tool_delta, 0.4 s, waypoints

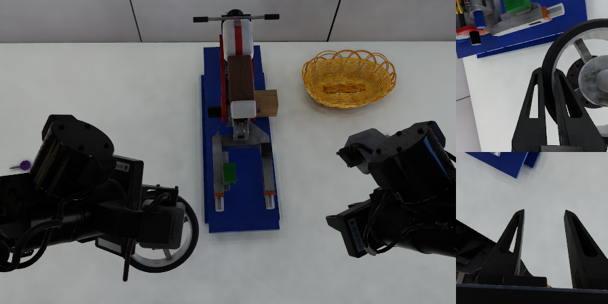R 154 520 169, -33 87 36, 88 15 45, 38. L -86 498 184, 53 76 39, -12 52 -85, 13. Camera 684, 0 89 45, 100 0 0

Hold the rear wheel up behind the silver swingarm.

R483520465542504478500 L597485512525515542487
